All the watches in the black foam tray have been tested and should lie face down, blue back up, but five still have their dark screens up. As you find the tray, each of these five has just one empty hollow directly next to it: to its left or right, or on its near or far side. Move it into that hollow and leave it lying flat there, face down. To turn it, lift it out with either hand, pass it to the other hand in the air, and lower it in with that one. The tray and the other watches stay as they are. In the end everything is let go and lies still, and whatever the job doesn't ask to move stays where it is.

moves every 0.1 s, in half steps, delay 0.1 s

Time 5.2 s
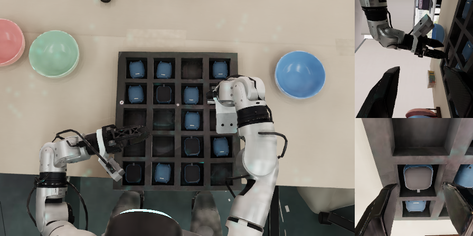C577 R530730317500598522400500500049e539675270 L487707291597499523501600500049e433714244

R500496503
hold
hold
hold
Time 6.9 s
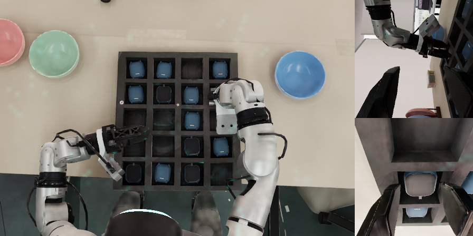C577 R531733317500597524400500500043e540677269 L487707291597499523501600500049e433714244

R500506497
R500506497
R500504497
hold
hold
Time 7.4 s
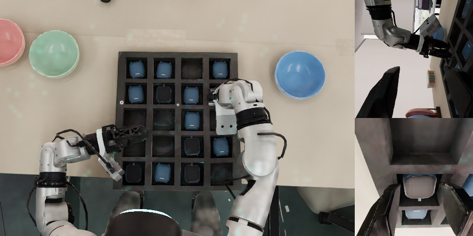C577 R531734317500597524400500499043e540678269 L487707291597499523501600500049e433714244

hold
R501500499500500500495
R501500499499500499495
R500504500
R500510500
R499510501
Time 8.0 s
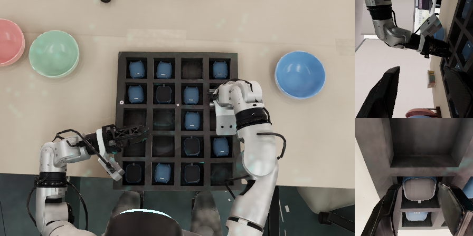C577 R531735317500597523400500499039e540678270 L487707291597499523501600500049e433714244

R500508503
R501504501
hold
hold
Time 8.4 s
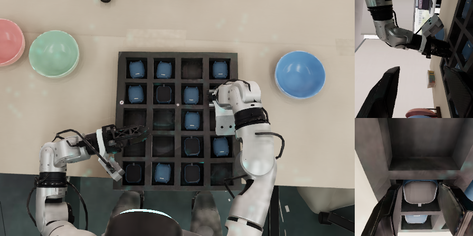C577 R531736317500597523400500499039e539678270 L487707291597499523501600500049e433714244

hold
R500502500500500500487
R500502500501500499487
R500502500501500499488
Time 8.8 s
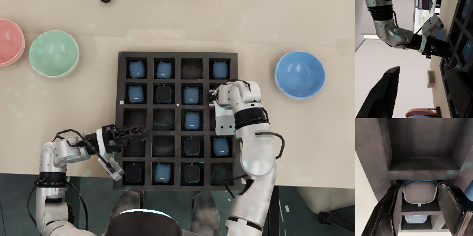C577 R531736317500597523400500499038e539678270 L487707291597499523501600500049e433714244

R500500500500500500488
R503502500500502500488
R501496501
R500490503
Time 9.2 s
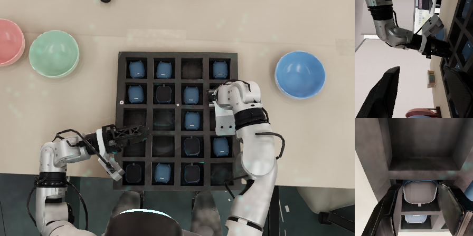C577 R531736317500597523400501499038e539678270 L487707291597499523501600500049e433714244

R500474503 L501500499
R500460503
R496436501501500504490
R493420499501500507490 L503500497
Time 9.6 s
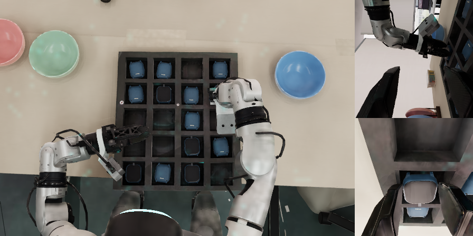C577 R531732317502597523400502500038e539676270 L487707291597499523501600499049e433714244

R489430497500498508490 L504500496
R473446484500498523490 L504500496e490496496
R466458472503502537490 L504500496e490494496
R451462467504500550490 L503502497
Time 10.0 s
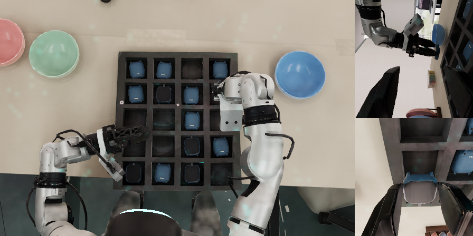C577 R532722315495597523400494504038e544673268 L488707290597500523500600500049e432714244

R434460470508496554490 L504502499
R435460472508498554490 L503502497
R441464469508500554490 L503500497
R441464469508500554490 L503500497
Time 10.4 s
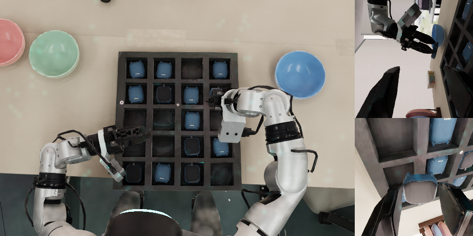C577 R526719310472592525405469505038e554677262 L488707290597500523500600500049e431714243

R441462469510500555490 L504500499
R442460470511500554490 L504500499
R445460470511500554490 L504500496
R449460472511502554490 L504500496
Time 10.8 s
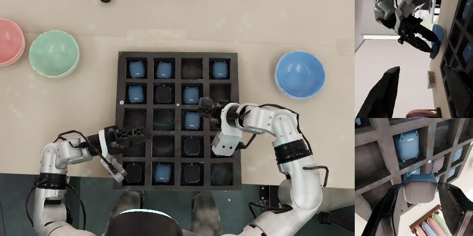C577 R518718303447580528418443506038e562682254 L489707290597500523500600500049e432714243

R452458472511502554490 L503500497
R452458472511502554490 L504500499
R455458472513502552490 L506500497
R459460473514504551490e516518459 L506500497
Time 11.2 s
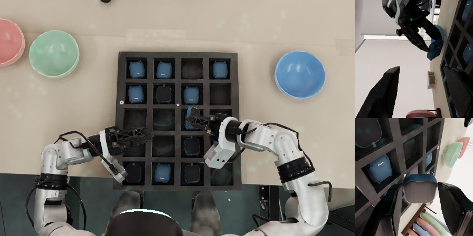C577 R511715297426560532439421507038e566687246 L489707290597500523500600500049e432714243

R462462473513504550490e511520460 L504500496
R462466470513504550490 L503500497
R463468472511504548490 L503500497
R476470482510502533490
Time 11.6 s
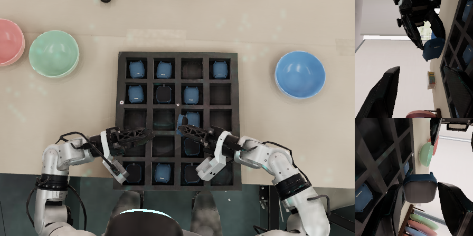C577 R503713290413532537468405506038e567693238 L490707289597500523500600500049e432714243

R480472486510502527490
R482476484507502527490
R480480480507500527490
R484480484507500521490 L501500499
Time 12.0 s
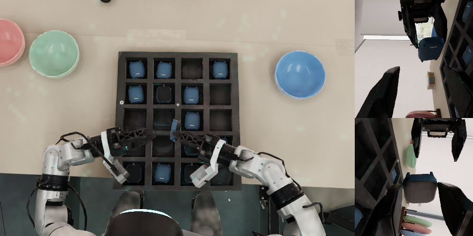C577 R500711288410517539483402503038e566697235 L490707289597500523500600500049e432714242

R486482486506500520490
R486482486506500520490
R487484484506500520490
R489484486504502518490
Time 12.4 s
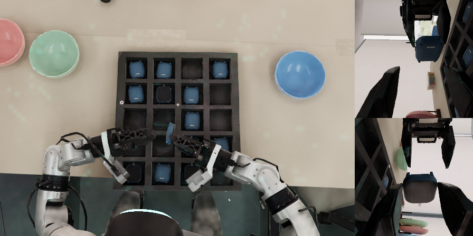C577 R498710286409507540493400502038e565700233 L490707289597499523501600500049e432715242

R493486490504500513490
R496486493504500507490
R499488496
R499490496
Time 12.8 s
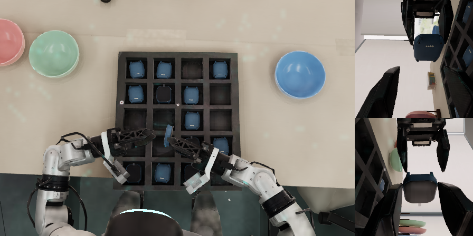C577 R497709285409503541497400501038e564702232 L490707289597499523501600500049e432715242

R499490496
R499488496
R499492496
R500494497
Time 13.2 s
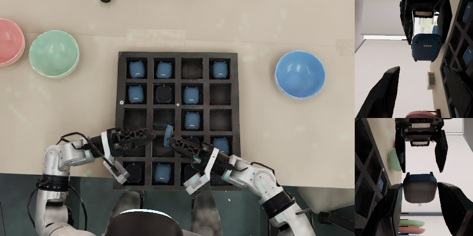C577 R497709285409502541498400500038e564702231 L490707289597499523501600500049e432715242

hold
hold
hold
hold
L513502501503500500500
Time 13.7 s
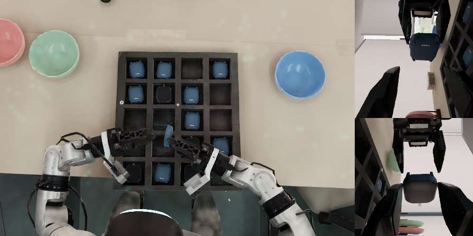C577 R497708285409501541499400499038e565702231 L490707289597499523501600500049e433715242

L524504501506500500500
L524506501506500500500
L521502501
L517500500
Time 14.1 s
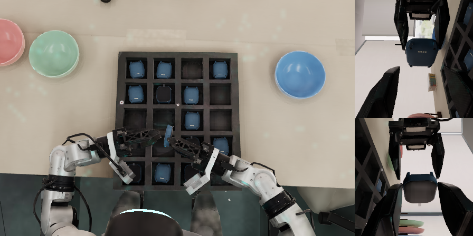C577 R497708285409501541499400500038e565702231 L494708289597499523501600501049e435716242

L518498499
L517500497
L517500497
L518500496
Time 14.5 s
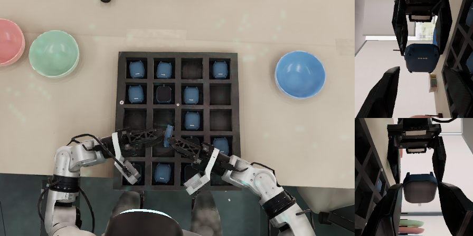C577 R497708285409501541499400500038e565702231 L496708289597498523501600502049e437717242

L514500497
L508500497
L504502499
hold
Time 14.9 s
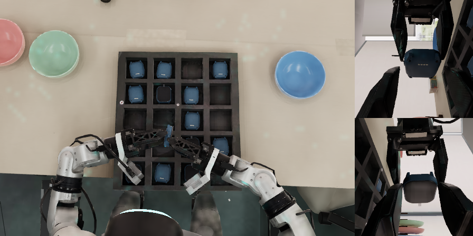C577 R497708285409501541499400500038e565702231 L498708289597498523501600502049e438718242

hold
hold
hold
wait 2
L500498500501500501476
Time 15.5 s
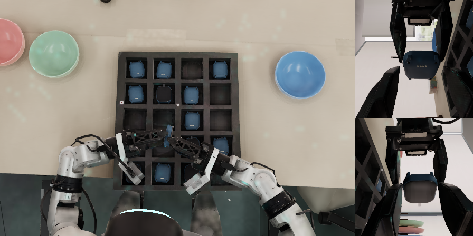C577 R497708285409501541499400500038e565702231 L498708288597499523501600502049e438718242

L500498500500500500476
L500498500500500500487
L500500500500500500489
L500500500500500500489
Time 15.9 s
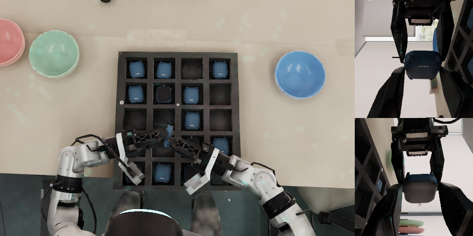C577 R497708285409501541499400500038e565702231 L498708288597499523501600502037e438718242

L500500500500500500489
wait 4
R499500499500500500514
R499500499500500500511
R499500499500500500506
hold
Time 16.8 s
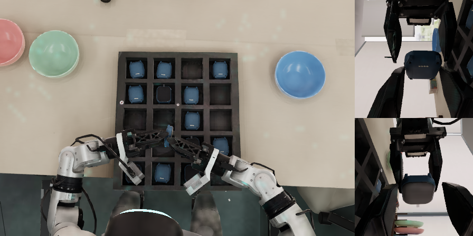C577 R497708284409501541499400499048e565702231 L498708289597499523500600502037e438718242

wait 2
R510502499 L496500501501500501490
R518502499 L493500504501500504490
R542502497499498493500 L503504508503498517490
R562502497496498487500 L514508514501496527490
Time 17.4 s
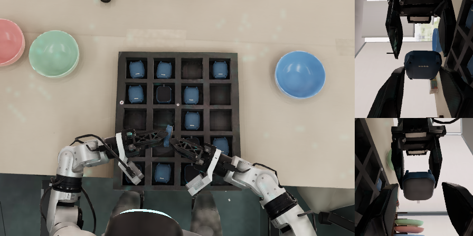C577 R499708284409501541498400499048e566700230 L498708289597501523498600503037e438717243

R576500497494496477500 L530510516501494538490
R579500500492494472500 L535512516503494542490
R581500502492494466500 L537512517503494545490
R582496503493494467500 L537516517501494547490
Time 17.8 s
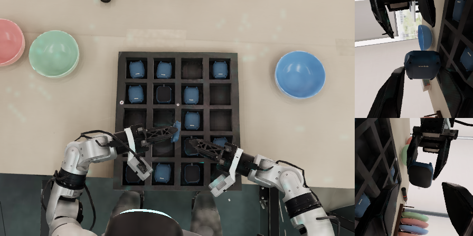C577 R512709283409518537482402503048e570690229 L503710292594522526476597505037e438716248

R581498502492494466500 L537516517501494547490
R582498503492496466500 L538518516501494547490
R583504502492496463500 L535520518503492548490
R588512500489496460500 L534524520503492548490
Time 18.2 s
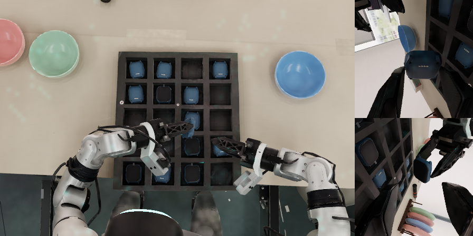C577 R525708283413537532463407505048e572680232 L511712294584547528450586506037e443712256

R588512500489496460500 L532524521503492548490
R592512499487498459500 L530528524503490551490
R591514497487498459500 L530528524503490551490
R592512496487498459500 L528528525503488551490
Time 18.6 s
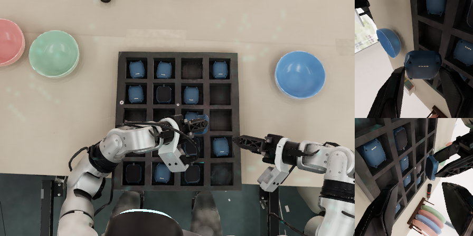C577 R538708284422556526443418505048e571677236 L518714297567567531428569507037e453707264

R593520492486500458500 L527528527503488551490
R591528489483502460500 L527528527504488550490e558440533
R566524490486504472500 L513522524503490534490e532454524
R554516494490504476500 L511526520501490533490
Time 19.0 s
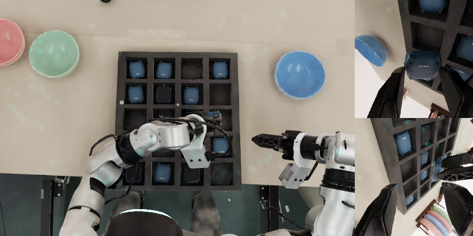C577 R550708284433572520428431505048e569670241 L524718300544582535411546506037e464699270

R542510497493504482500 L518522516500494531490
R541508499496504484500 L518516518504494530490
R534512494494506489500 L506520520504492524490
R527510496494506492500 L503518520504492518490
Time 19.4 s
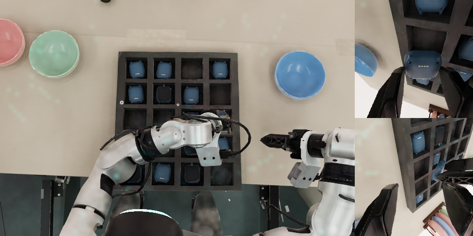C577 R555709283440578517422438507048e568667242 L528722301528589536404528504037e472691271

R521504499499506493500 L506512517504494516490e525472500
R520502500499504493500 L503510517504496513490e523472500
R516500501500504494500 L503512511503496511490
R514500503500504494500 L504512510503496511490
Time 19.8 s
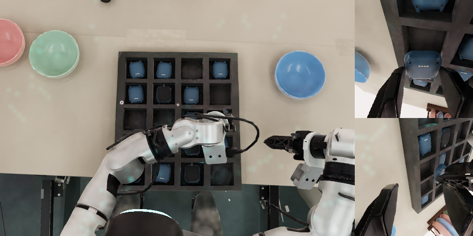C577 R556710283442580516420440508048e567666243 L529725302521590538402521503037e476688271

R514500503501504496500 L506508511503496511490
R514500503501504496500 L501502513503496508490
R514498503e496488501 L496500513504496504490
R510498501e496488501 L494496511
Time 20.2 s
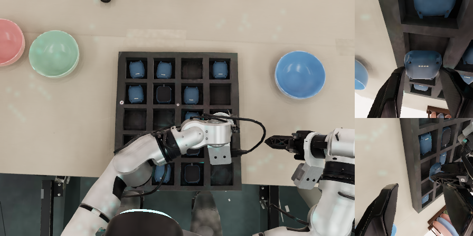C577 R558709283443581517419441508048e567665243 L531727302516592537401516502037e480686269

R504502499 L496494510
R503506497 L496494510
L496494510
R500496503 L496496507
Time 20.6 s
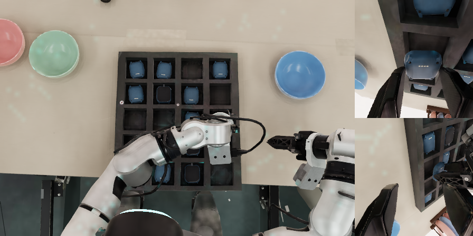C577 R558710283444581517419442510048e567664243 L531727302516591538401516502037e480686269

L497496506
L499496504
hold
hold
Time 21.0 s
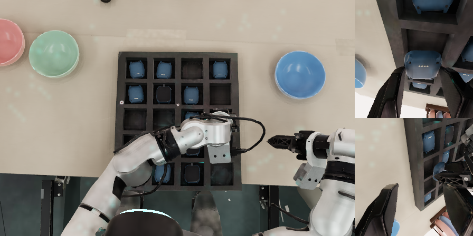C577 R558710283444581517419442509048e567664243 L531726303515591539401516502037e480686270

hold
hold
L501506501
L504510501
L507514501
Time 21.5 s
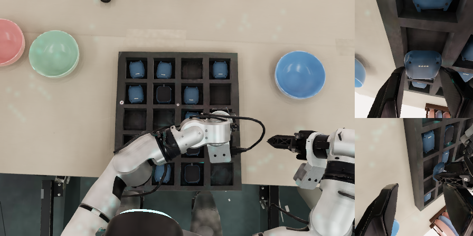C577 R558710283444581517419442509048e567664243 L530727304515591539401516501037e480686269

L506516500
L504516499
L503518497
L501520496
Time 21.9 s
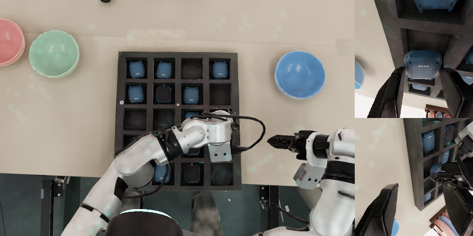C577 R558710283444581517419442509048e567664243 L531729305515591540401516501037e481686269

L501520496
L501520496
L501522496
L501522496
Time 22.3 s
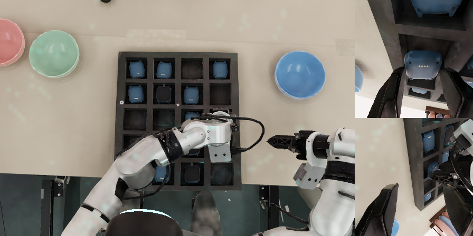C577 R558710283444581517419442509048e567664243 L531731304515591540401516501037e482687268

L501522496
L500522494
L500520494
L503514494
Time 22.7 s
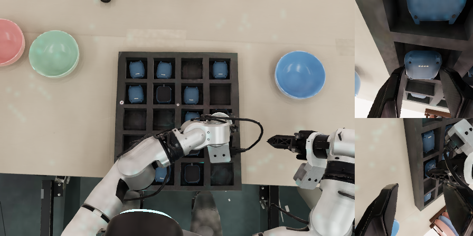C577 R558710283444581517419442509048e567664243 L531734304515591539401516501037e482688268

L501510496
L503508494
L503506494
L501506496
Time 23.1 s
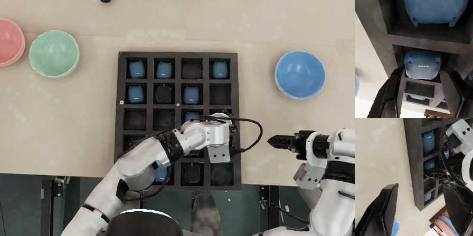C577 R558710283444581517419442509048e567664243 L531734305515591540401516501037e482688268

L501506496
L501506496
L500504497
hold
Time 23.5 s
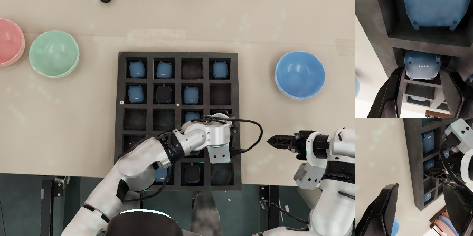C577 R558710283444581517419442509048e567664243 L531735304515591539401516501037e482688268

hold
L500500497499500501514
L500500497499500501506
hold
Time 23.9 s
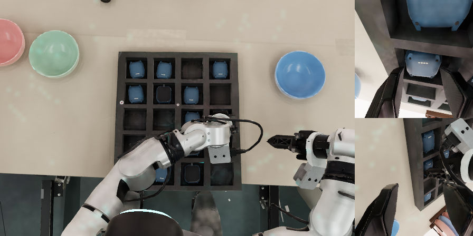C577 R558710283444581517419442509048e567664243 L532735304516591539401517501040e482688268

hold
L497494500
L497488500
L499468499
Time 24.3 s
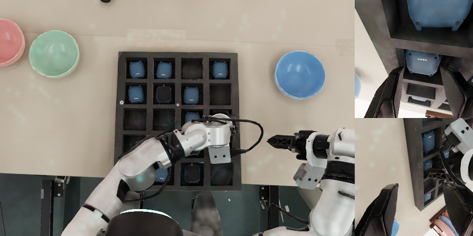C577 R558710283444581517419442509048e567664243 L532735304515591539401516501041e482688268

L501450501
L473436516499500499500
L446432523496502501500
L431450527494504506507
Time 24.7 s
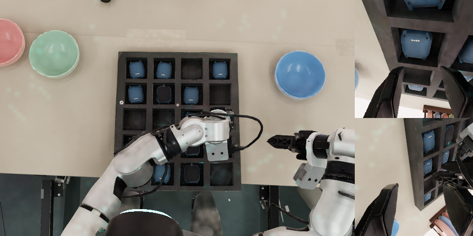C577 R558710283444581517419442509048e567664243 L526728306511592539401512500041e480686270

L439470521493506504507
L439482524494504503500
L460486517
L459494516496504501500
